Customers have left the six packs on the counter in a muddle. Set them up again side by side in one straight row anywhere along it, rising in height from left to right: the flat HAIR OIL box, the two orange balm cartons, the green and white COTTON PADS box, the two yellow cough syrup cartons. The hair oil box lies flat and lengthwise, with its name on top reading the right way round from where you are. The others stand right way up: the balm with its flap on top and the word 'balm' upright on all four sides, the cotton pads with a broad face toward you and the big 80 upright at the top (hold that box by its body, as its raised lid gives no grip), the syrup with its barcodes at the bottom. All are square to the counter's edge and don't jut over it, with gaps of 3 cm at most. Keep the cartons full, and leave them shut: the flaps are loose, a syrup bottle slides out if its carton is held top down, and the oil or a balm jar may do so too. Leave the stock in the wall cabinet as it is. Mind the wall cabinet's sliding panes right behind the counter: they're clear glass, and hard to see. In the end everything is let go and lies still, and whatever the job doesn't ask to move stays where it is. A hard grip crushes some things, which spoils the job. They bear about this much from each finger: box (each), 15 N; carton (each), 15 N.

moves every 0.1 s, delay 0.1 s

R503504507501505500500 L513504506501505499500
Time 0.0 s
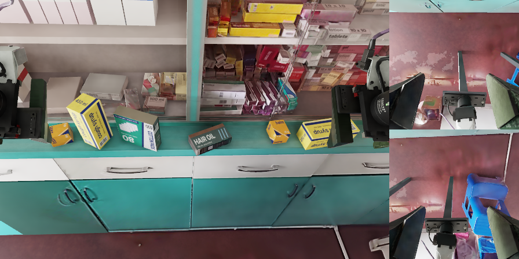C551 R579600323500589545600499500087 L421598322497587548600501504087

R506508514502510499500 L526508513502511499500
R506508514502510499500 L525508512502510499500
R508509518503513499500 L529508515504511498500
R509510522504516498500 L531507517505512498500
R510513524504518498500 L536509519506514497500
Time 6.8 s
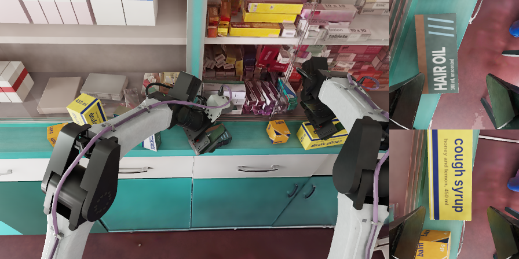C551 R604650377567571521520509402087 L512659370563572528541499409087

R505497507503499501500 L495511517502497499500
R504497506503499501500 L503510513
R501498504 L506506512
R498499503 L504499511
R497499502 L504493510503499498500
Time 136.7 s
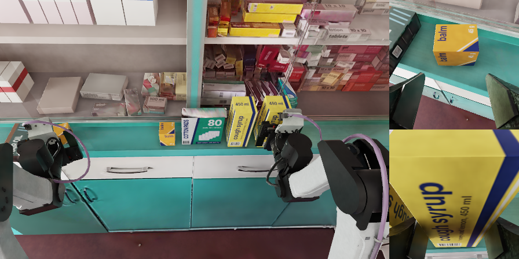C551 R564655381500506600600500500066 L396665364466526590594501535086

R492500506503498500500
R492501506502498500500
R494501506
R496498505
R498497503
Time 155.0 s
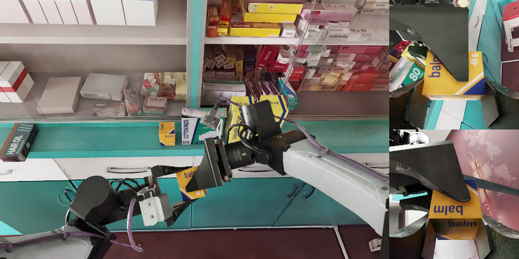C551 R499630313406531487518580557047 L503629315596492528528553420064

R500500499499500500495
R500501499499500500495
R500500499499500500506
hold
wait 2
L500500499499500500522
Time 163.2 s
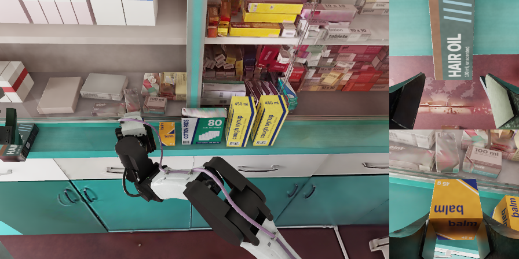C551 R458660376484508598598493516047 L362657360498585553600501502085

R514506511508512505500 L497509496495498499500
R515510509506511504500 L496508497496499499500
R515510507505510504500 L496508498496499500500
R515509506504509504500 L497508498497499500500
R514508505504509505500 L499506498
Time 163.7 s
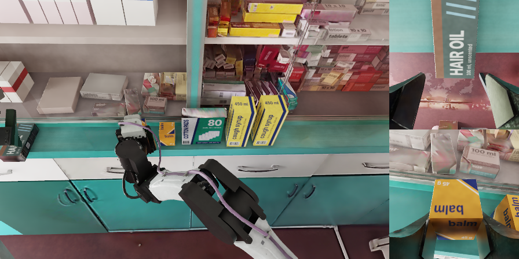C551 R458663378487505599599492513047 L361659359497587550600501504085

R513509505504509505500 L499502499
R513510504504508505500
R514509504504508505500
R514507504504508505500
R513505504504508505500
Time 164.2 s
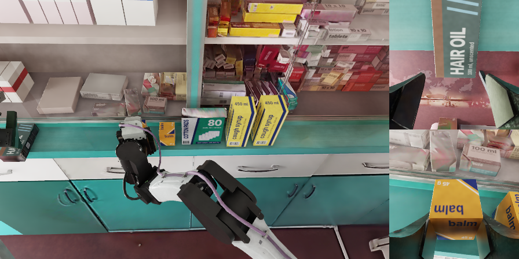C551 R458664378488504599599493513047 L361659359497587549600501504085

R513506503503508504500
R514506504503508504500
R514505504503508504500
R512504503503507504500
R509500502503505504500
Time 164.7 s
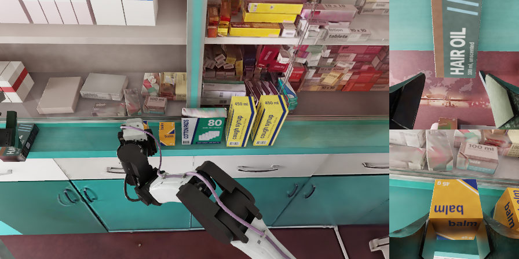C551 R460666378491503600599494509047 L361659359497587549600501504085

R505496502502503504500
R503495501501502502500
R502498501
hold
hold
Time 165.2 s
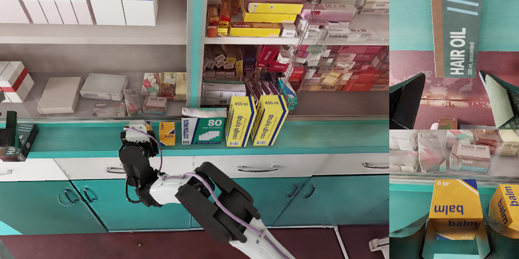C551 R461665379495500600600496505047 L361659359497587549600501504085

hold
R501501501
R503503501499501499500
R502504501
R502505500
R501505499
R501505499
R501505500499500499515
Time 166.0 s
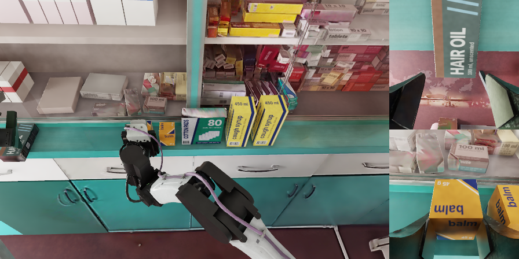C551 R462665379496500600600496504047 L361659359497587549600501504085

R500504499499500499515
R500505499499500499511
R500505499
R501505500
R501505499
R500495500500500500500 L500504503
R500485500 L500508505
R500470500501500501500 L499512508
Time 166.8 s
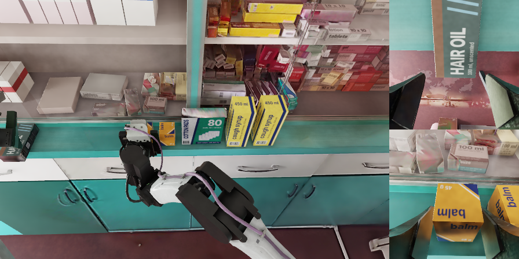C551 R462665379496500600600496504061 L361659359497587549600501504085

R500455500 L500515509
R500455500 L501512508
R501442498 L501505507
R502436497501500502500 L500500506
R507440487 L501500505
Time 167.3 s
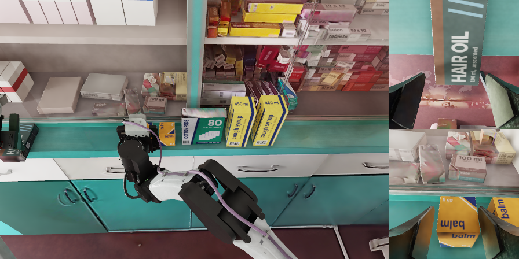C551 R461654379496499600600498504061 L360663360497587549600500505085

R512445478 L501500505
R518457468 L502500505
R521465463 L501500504
R517470461 L501500503
R519472462 L500509507
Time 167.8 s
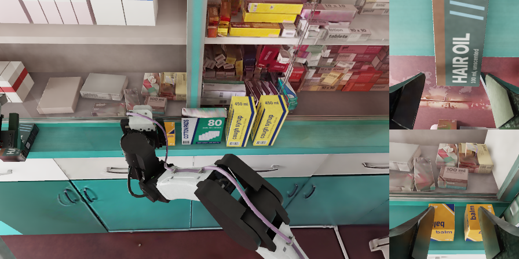C551 R470646369497502600600494503061 L360663361497587549600501505085

R524471466502499503500 L500518511
R521472476502499504500 L500518510
R522471484503499505500 L500515507
R521474489503499505500 L499507505
R523479490502499504500 L497503505
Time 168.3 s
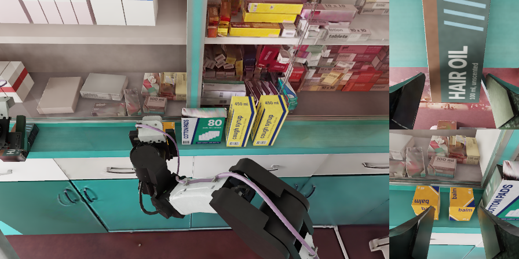C551 R478645362497503600600492503061 L361669363498587549600500504085

R518478492502498504500 L497502504
R510477495503498504500 L499504503
R505475498503498505500 L500505502
R501477498503497505500 L500504502500500500495
R500478497503497504500 L500503501500500500495
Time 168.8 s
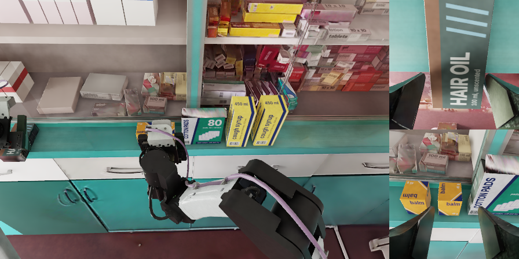C551 R482645360498503600600492502061 L360670365497587549600500505083

R500478497503498504500 L499501500500500500492
R500478497503498504500 L499500500500500500492
R500480498502498504500 L500500500500500500492
R499486498502498503500 L500501499500500500492
R498495499 L500502499499500500492
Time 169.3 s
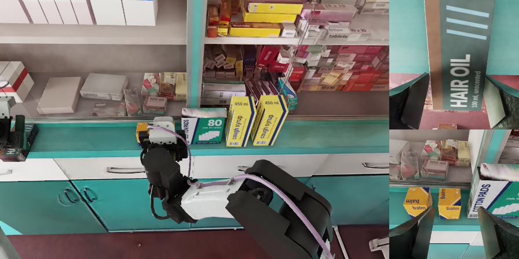C551 R483639360497500600600496503061 L360670365497587550600501505071

R499504499 L500502499499500500492
R499506500 L500502499499500500492
R499505500 L500501499499500500492
R499504500 L500501499499500500495
R500504500 L500501499499500500495
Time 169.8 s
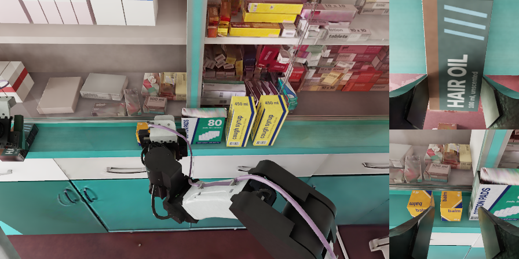C551 R483638360496500600600497504061 L360670365497587550600501505064

R500504500 L500501498499500500506
R500504500
R500504500 L501498498
R500504500 L501495498
R500504500 L501492498
R500504500 L501489498
R500504500 L501487499
R500504500 L501485500
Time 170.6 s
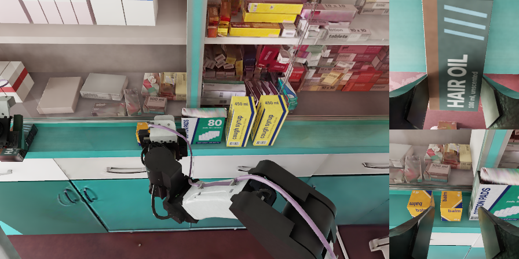C551 R483638360496500600600497504061 L360669365497587548600501505064

R500504500 L501485501
R500504500 L502488501
R500504500 L502490500
R500503500 L502492500
R500503500 L502492501
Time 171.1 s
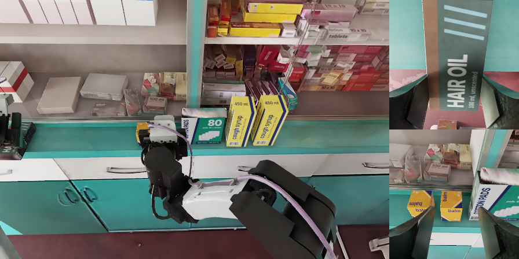C551 R483638360496500600600497504061 L359668365497588548600501505064

R500503500 L502492501
R500503500 L501491501
R500502500 L501491502
L501492502
L500492502
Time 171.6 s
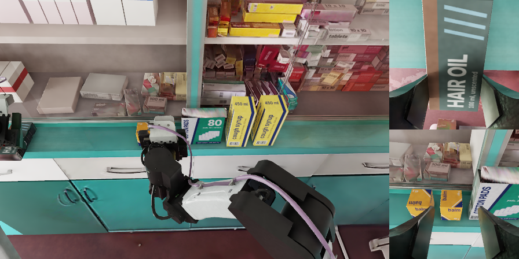C551 R483639360496500600600496504061 L360667364497588548600501505064

L501493502
L501493502
L501493502
L501493502
L501493502
L501494502
L500494502
L500494502
L500494501
L500494501
L499495500
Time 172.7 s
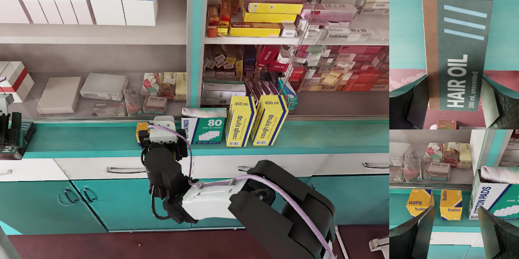C551 R483639360496500600600496504061 L360666365497587548600500505064

L499497500
hold
hold
hold
L507490497501505501500
L514480494502509503500
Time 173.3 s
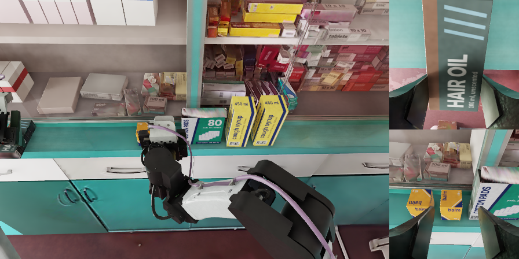C551 R483639360496500600600496504061 L360665365497587549600501505064

L526473490503517504500
L537472486503523504500
L544482489502527504500
L547493490500529503500
L547504494499529503500
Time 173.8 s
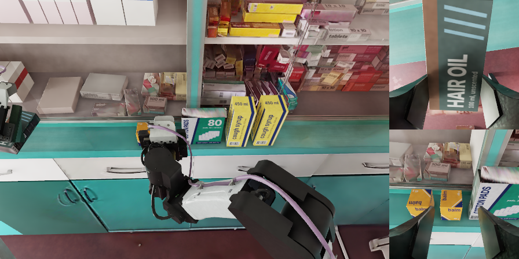C551 R483639360496500600600496504061 L372650362504583555598509481064

L547510496498530502500
L546512498499530502500
L545511501500530503500
L544510502500529503500
L544510504500529503500
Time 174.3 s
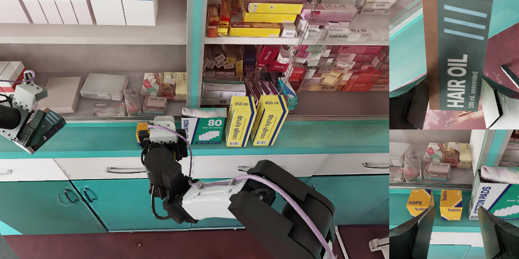C551 R483639360496500600600496504061 L389649363519583553584514447064

L544512505500529502500
L544515504499530502500
L543518504498530501500
L543520505498530501500
L542522508497529501500
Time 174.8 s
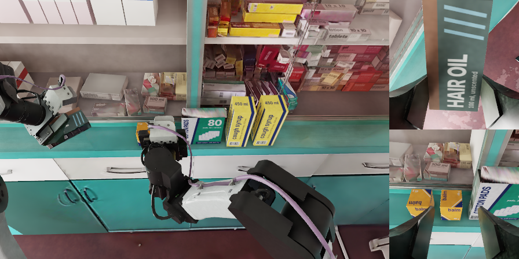C551 R483639360496500600600496504061 L407648367533583546556522420064

L541525512497529501500
L541532514496529500500
L541538512494529500500
L528537504493521499500
L525537503494519499500
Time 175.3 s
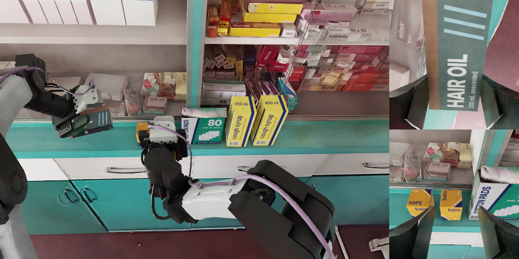C551 R483639360496500600600496504061 L420650374542583537527527408064

L522536502494517499500
L520536504494515499500
L518539502493512499500
L517541498493510498500
L513541496493508498500
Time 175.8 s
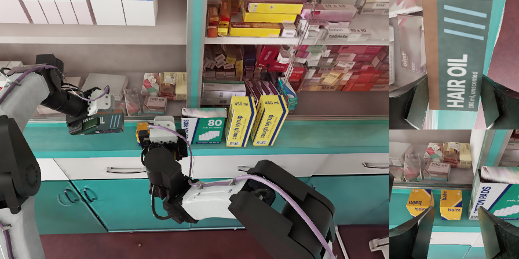C551 R483639360496500600600496504061 L427653377545583531511529405064

L509539496493506498500
L507538495492505497500
L506539494492503497500
L505539494492502497500
L505538495493502497500
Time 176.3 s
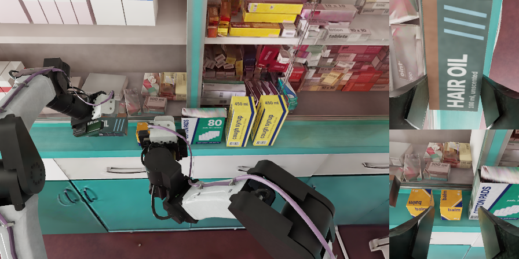C551 R483639360496500600600496504061 L428656377546584529508529405064

L505540494493502497500
L505540494493502497500
L505540492492502497500
L506539492492501497500
L506539491492501497500
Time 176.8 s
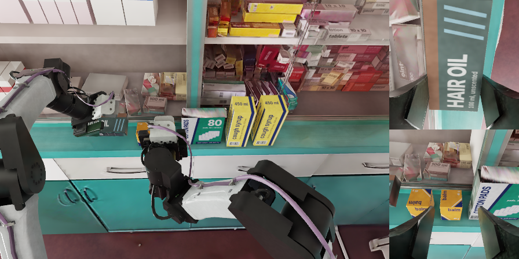C551 R483639360496500600600496504061 L428656378546584530507530405064

L506538491492501497500
L505536491492501497500
L504531493493501497500
L503522495495501498500
L502510497497501499500
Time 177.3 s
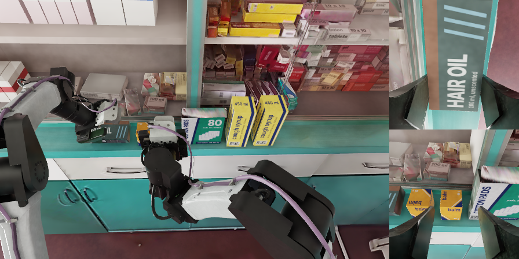C551 R483639360496500600600496504061 L429666376548585523507523403064

hold
L501497500
L500497501
L500497501
L500498501
L499498501
L500497501
L500498500
